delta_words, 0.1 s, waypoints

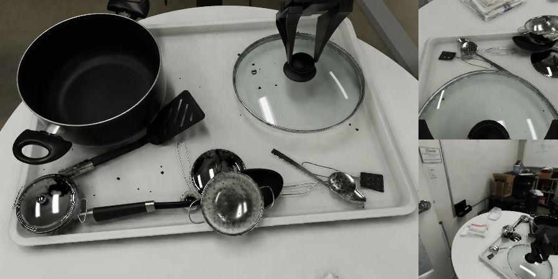R 165 443 391, 3 62 -79, -100 3 -2, 42. Camera 539, 0 89 45, 100 1 0

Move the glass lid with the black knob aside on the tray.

R left 9 down 38 away 21 tipaway 4 cw 1 tipleft 1 close 16
